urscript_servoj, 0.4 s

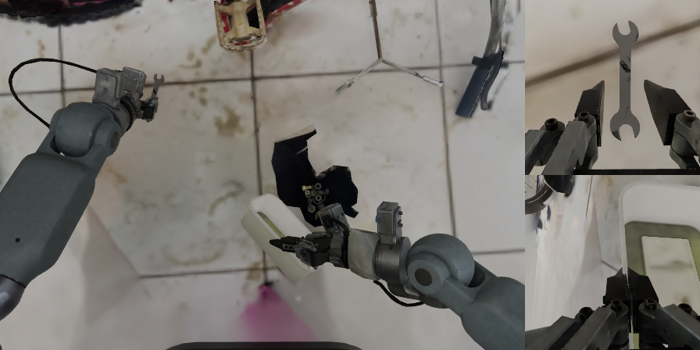R joints -49 38 -33 97 86 -29 -15, 270 -17 174, 6 83 -56, 28 -55 -79, 2. L joints 30 -60 25 -53 -53 38 -2, 576 255 31, 39 -11 -92, -26 -96 0, 33. Camera 369 14 1001, 3 -1 -100, -1 -100 1
servoj([-0.8595, 0.6581, -0.5760, 1.6915, 1.5074, -0.4998, -0.2629]) # right
rq_move(249) # right
servoj([0.5180, -1.0397, 0.4316, -0.9326, -0.9274, 0.6671, -0.0422]) # left
rq_move(171) # left

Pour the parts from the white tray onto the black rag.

servoj([-0.6425, 0.7723, -0.8087, 1.7614, 1.1365, -0.5490, -0.1863]) # right
rq_move(255) # right
rq_move(173) # left
